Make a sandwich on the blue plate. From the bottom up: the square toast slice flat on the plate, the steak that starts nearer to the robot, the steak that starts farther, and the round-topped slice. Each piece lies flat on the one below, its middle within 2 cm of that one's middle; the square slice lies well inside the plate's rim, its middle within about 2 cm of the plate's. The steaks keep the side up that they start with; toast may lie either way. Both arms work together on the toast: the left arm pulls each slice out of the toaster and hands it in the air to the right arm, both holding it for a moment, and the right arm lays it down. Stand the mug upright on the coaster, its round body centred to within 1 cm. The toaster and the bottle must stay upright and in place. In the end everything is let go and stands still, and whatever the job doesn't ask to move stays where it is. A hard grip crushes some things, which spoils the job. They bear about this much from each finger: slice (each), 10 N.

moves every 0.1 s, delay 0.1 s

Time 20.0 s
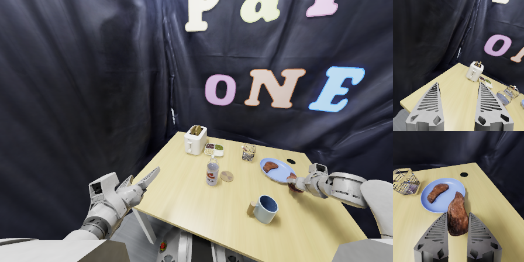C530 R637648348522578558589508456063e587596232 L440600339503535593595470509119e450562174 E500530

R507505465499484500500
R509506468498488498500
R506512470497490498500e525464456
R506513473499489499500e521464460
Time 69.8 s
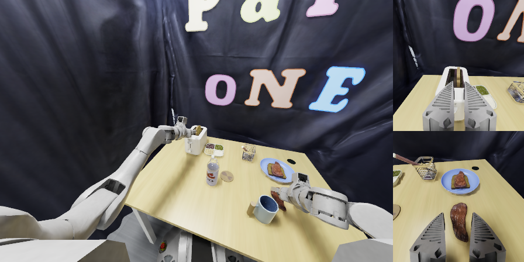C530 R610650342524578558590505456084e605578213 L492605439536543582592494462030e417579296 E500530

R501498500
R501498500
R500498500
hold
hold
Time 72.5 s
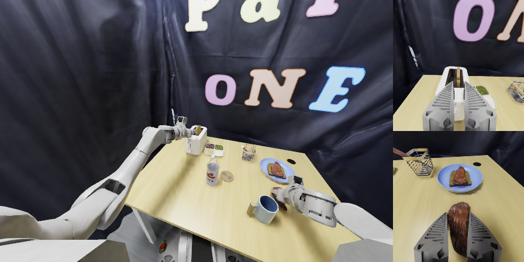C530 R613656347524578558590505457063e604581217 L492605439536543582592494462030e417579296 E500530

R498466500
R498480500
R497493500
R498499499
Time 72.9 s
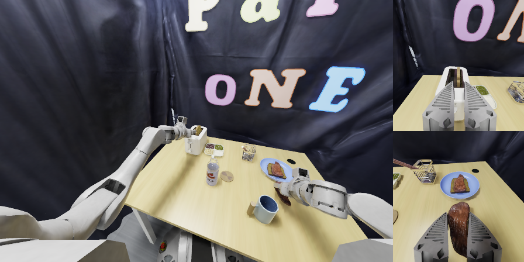C530 R613648347524578558590504457063e606580217 L492605439536543582592494462030e417579296 E500530

hold
hold
hold
hold
hold
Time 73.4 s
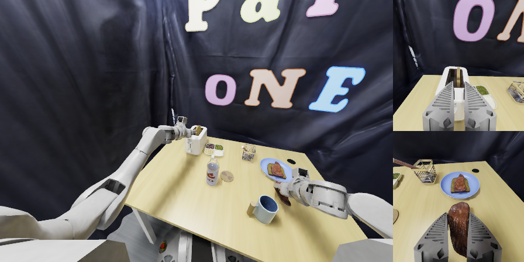C530 R613648347524578558590505457063e606580218 L492605439536543582592494462030e417579296 E500530

hold
R507499513
R514498527500499500500
R517497536
R511497525
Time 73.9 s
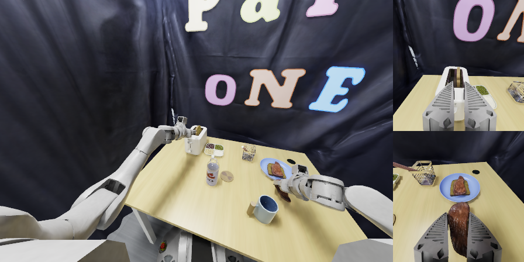C530 R617648354523578558591505458063e608580224 L492605439536543582592494462030e417579296 E500530

R511496525
R513499529500499500500
R518496536
R512495525
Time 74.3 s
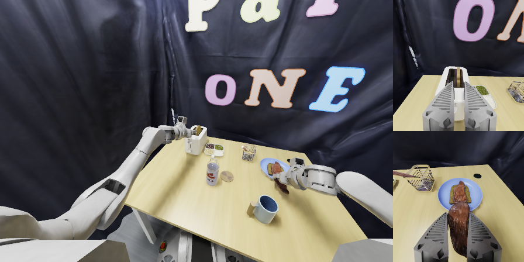C530 R622647364523578558591504458063e611580234 L492605439536543582592494462030e417579296 E500530

R512495525501499500500
R513499529e508492527
R519496535e508492534
R515492527501500499500
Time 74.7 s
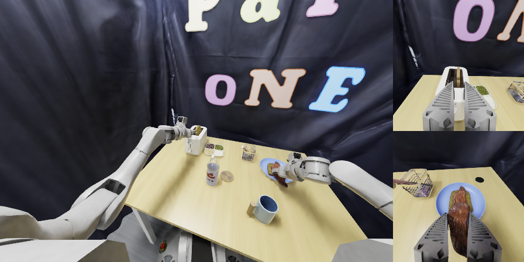C530 R627647374522579558591504460063e613578244 L492605439536543582592494462030e417579296 E500530

R514492527
R515497530500499500500
R519493533
R517491527
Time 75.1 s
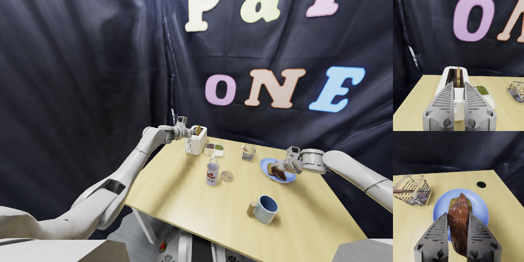C530 R632646384521579558592505461063e614576254 L492605439536543582592494462030e417579296 E500530

R512498521501499499500
R509504517
R508505514
R506504511
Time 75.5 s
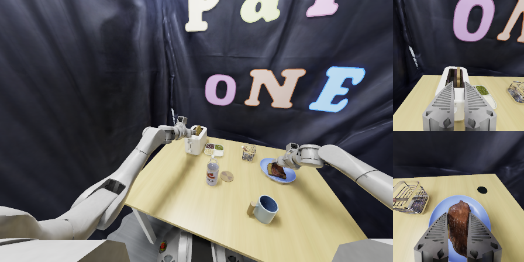C530 R636647391521578559592504461063e613576261 L492605439536543582592494462030e417579296 E500530

R505504509
R503503505
R502504503
R501506501
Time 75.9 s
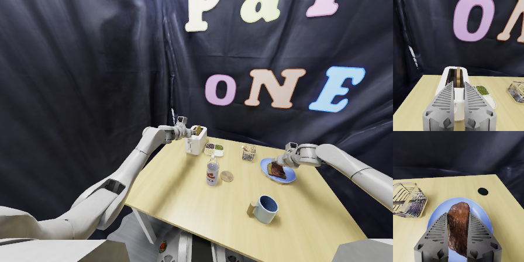C530 R637648393521578559592505461063e612576263 L492605439536543582592494462030e417579296 E500530

R501507501
R501506501
R501506501
R501506501
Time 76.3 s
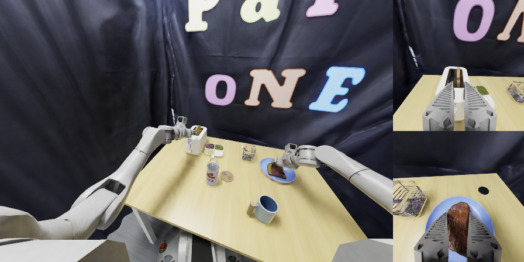C530 R637650393521578559592505462063e612577263 L492605439536543582592494462030e417579296 E500530

R501504501500500500519
R501501501500500500519
R501501501500500499513
hold
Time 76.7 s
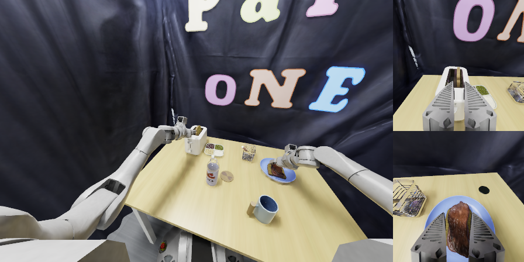C530 R637651393520578559592505462081e611577263 L492605439536543582592494462030e417579296 E500530

hold
hold
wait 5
L505506512
L510512525
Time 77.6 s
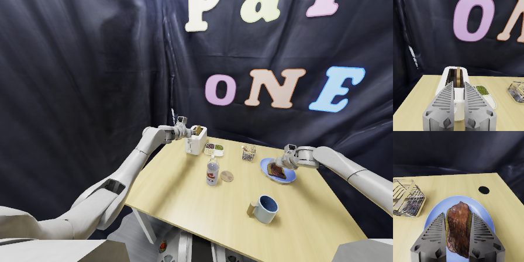C530 R637652393521578559592504462081e611577263 L493608442536544582592494462030e419578298 E500530

L509506521
L508503519502500500500
L509506520
L509506518
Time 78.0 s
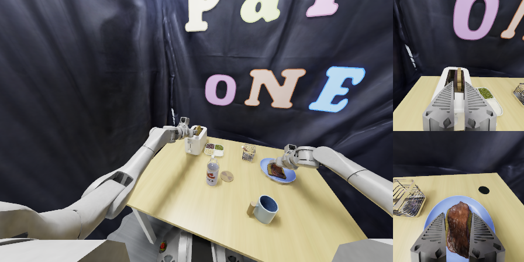C530 R637652393521578559592504462081e611577263 L495611449536543583593495462030e423575303 E500530

L507503516
L507503513
L507502511
L505500506
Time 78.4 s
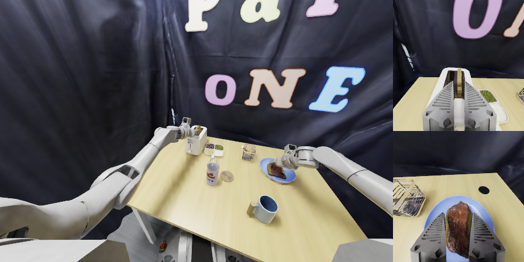C530 R637652393521578559592504462081e611577263 L498613454536543583593495463030e426572307 E500530

L504500505
L503501505
L504501505
L504501505
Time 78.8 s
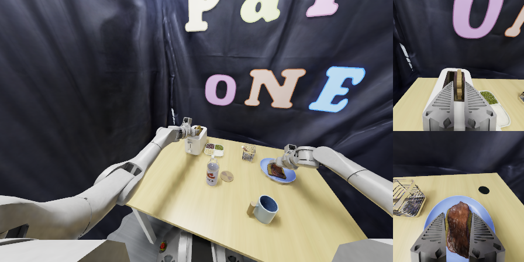C530 R637652393521578559592504462081e611577263 L498614456536543583593495463030e428571309 E500530

L504501505
L504501505
L503501504
L502500502500501500487
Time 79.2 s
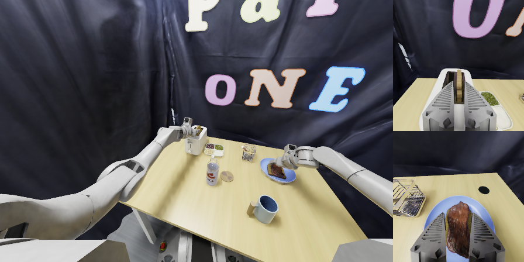C530 R637652393521578559592504462081e611577263 L499615458536543583593495463027e429569310 E500530

L502499501500501500487
L501499501500500500494
hold
hold
